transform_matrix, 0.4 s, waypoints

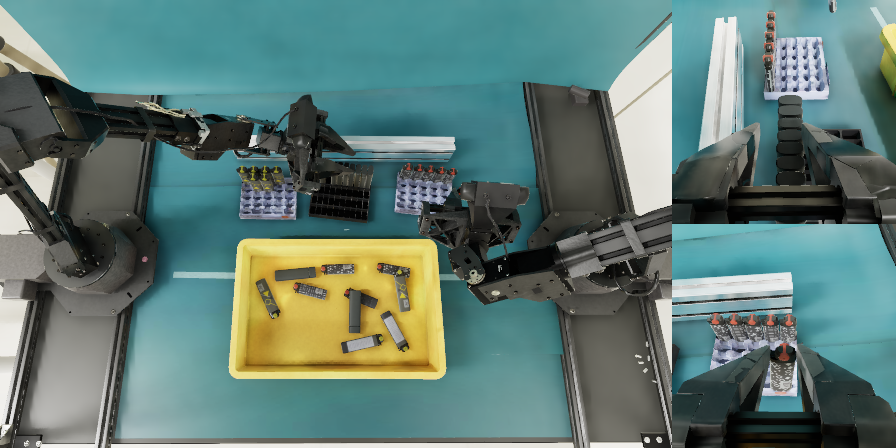R 98 -203 141, 86 -8 -51, -9 -100 -1, 19. L 179 -9 98, -7 -91 -40, -100 9 -4, 31. Camera -158 24 806, 29 -1 -96, 0 -100 1
right matrix: 0.509 -0.092 0.856 0.098 -0.052 -0.996 -0.076 -0.203 0.859 -0.006 -0.512 0.141; gripper: 0.019
left matrix: -0.071 -0.995 -0.070 0.179 -0.399 0.092 -0.912 -0.009 0.914 -0.037 -0.403 0.098; gripper: 0.031

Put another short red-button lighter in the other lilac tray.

right matrix: 0.448 -0.097 0.888 0.111 -0.030 -0.995 -0.094 -0.209 0.893 0.016 -0.449 0.134; gripper: 0.004
left matrix: -0.074 -0.996 -0.050 0.172 -0.419 0.077 -0.905 -0.009 0.905 -0.046 -0.423 0.096; gripper: 0.032
